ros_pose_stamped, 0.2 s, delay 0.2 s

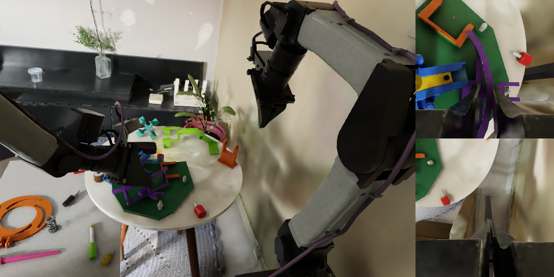R 270 -302 238, 42 0 -91, 1 -100 0, 1. L 285 -41 60, 22 -88 -42, -75 -43 50, 15. Camera -269 -20 560, 80 -24 -55, -21 -97 11
right_pose: {position: {x: 0.2697, y: -0.3016, z: 0.2380}, orientation: {x: 0.977, y: 0.004, z: 0.215, w: 0.000}}
right_gripper: {position: 0.0013}
left_pose: {position: {x: 0.2854, y: -0.0409, z: 0.0598}, orientation: {x: 0.787, y: -0.301, z: 0.311, w: 0.440}}
left_gripper: {position: 0.0150}

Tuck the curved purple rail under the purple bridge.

right_pose: {position: {x: 0.2696, y: -0.3016, z: 0.2383}, orientation: {x: 0.977, y: 0.004, z: 0.214, w: 0.001}}
right_gripper: {position: 0.0020}
left_pose: {position: {x: 0.2815, y: -0.0431, z: 0.0572}, orientation: {x: 0.781, y: -0.340, z: 0.352, w: 0.388}}
left_gripper: {position: 0.0000}
